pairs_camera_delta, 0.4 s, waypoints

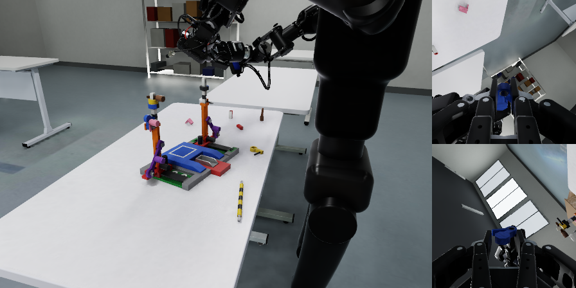R -53 -321 1093, -87 15 -47, 29 93 -23, 37. L -76 -301 1058, -28 12 95, -82 -55 -17, 17. Camera 470, 0 -92 -40

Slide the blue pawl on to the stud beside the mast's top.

R: position x=+0 y=+0 z=-1 rotation rx=-0.4 ry=+0.0 rz=+0.0 grip=-37 | L: position x=+0 y=+0 z=+0 rotation rx=+0.0 ry=+0.0 rz=+0.0 grip=-17
